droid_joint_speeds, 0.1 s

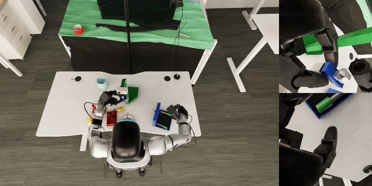R joints -27 -68 69 35 48 -7 -19, 301 -310 59, 22 51 -83, 91 -41 -1, 61, tips 0 45 133, -3 118 128, -44 44 62. L joints -29 24 -8 3 -13 33 -19, 344 46 221, -13 -94 -31, -99 13 0, 17, tips 17 -69 128, 17 -90 131, -33 -36 59. Camera -162 -46 1157, 50 -2 -86, -5 -100 0

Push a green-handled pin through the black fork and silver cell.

[0.01, -0.01, 0.00, 0.01, 0.00, -0.06, 0.02, 0.33, 0.000, 0.000, 0.000, 0.000, 0.000, 0.000, 0.000, 0.000, 0.000, 0.00, 0.00, 0.00, 0.00, 0.00, 0.00, 0.00, 1.00, 0.000, 0.000, 0.000, 0.000, 0.000, 0.000, 0.000, 0.000, 0.000]
